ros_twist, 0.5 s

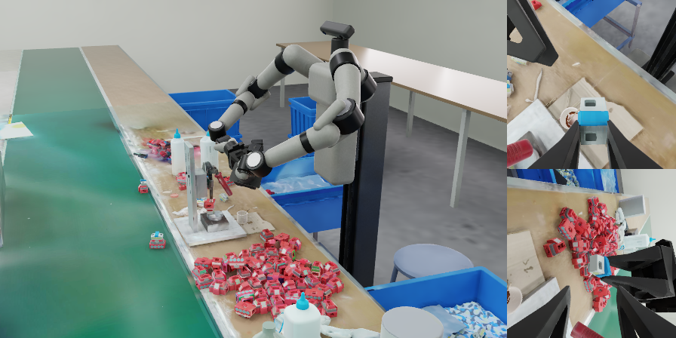R 313 -13 186, -16 91 -38, 22 40 89, 38. L 327 70 170, -46 -61 -64, -74 67 -11, 21. Camera 940 1687 853, -33 -88 -34, -93 36 0

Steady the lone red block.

right_twist: {linear: {x: -0.031, y: 0.011, z: -0.059}, angular: {x: -0.14, y: 0.55, z: -0.41}}
right_gripper: {position: 0.038}
left_twist: {linear: {x: -0.013, y: 0.051, z: -0.049}, angular: {x: 0.23, y: 0.09, z: 0.36}}
left_gripper: {position: 0.000}
